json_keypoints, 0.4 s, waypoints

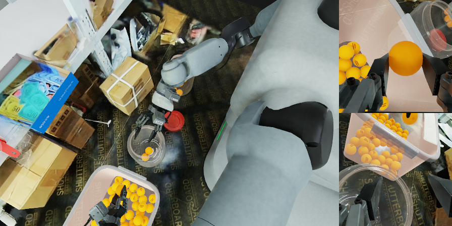R 314 256 279, 3 85 -53, 76 33 57, 61. L 282 460 257, 39 -64 -66, -39 -77 51, 37. Camera 114 382 1009, 20 -36 -91, -87 -49 0
{"right": {"points": [310.3, 154.1, 342.9, 283.5, 242.2, 255.8, 344.9, 268.9, 301.8]}, "left": {"points": [234.7, 536.3, 336.3, 270.4, 437.6, 271.4, 293.0, 481.6, 242.3]}}

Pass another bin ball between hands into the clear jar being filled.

{"right": {"points": [310.2, 154.2, 343.0, 283.1, 242.0, 255.5, 345.2, 269.1, 302.1]}, "left": {"points": [248.8, 433.0, 345.2, 292.3, 323.0, 312.6, 313.4, 354.1, 276.9]}}
